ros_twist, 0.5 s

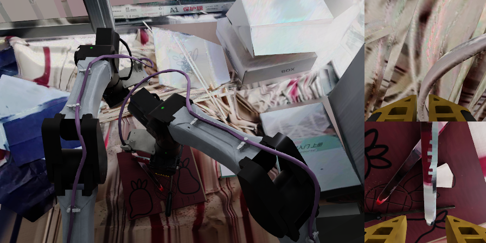R 326 54 60, 3 8 -100, 96 -29 0, 33. L 540 178 33, 21 -2 -98, -88 -45 -17, 6. Camera -4 42 864, 48 -4 -88, -8 -100 0

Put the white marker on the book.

right_twist: {linear: {x: 0.008, y: -0.006, z: -0.035}, angular: {x: 0.02, y: -0.01, z: 0.04}}
right_gripper: {position: 0.032}
left_twist: {linear: {x: 0.001, y: -0.001, z: -0.002}, angular: {x: 0.00, y: 0.00, z: 0.00}}
left_gripper: {position: 0.022}
